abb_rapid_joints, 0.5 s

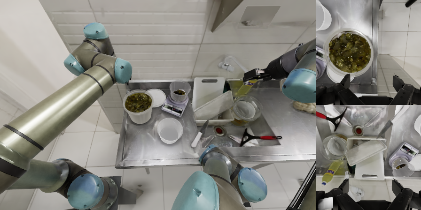R joints 44 -127 110 -96 -70 -42, 378 -392 428, 50 -1 -86, -1 100 -2, 88. L joints 64 -97 102 -105 -88 -25, 498 245 306, 17 -3 -99, 1 100 -3, 88. Camera -50 52 828, 60 -2 -80, -3 -100 0
T_ROB_R: MoveAbsJ [44.2,-127.5,110.5,-96.5,-69.5,-41.7], vmax, fine, tool0;
T_ROB_R: g_MoveTo 87.6;
T_ROB_L: MoveAbsJ [63.6,-96.9,102.1,-105.4,-87.8,-24.8], vmax, fine, tool0;
T_ROB_L: g_MoveTo 87.6;

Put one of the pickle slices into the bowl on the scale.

T_ROB_L: MoveAbsJ [59.1,-80.9,96.2,-105.9,-90.5,-30.2], vmax, fine, tool0;
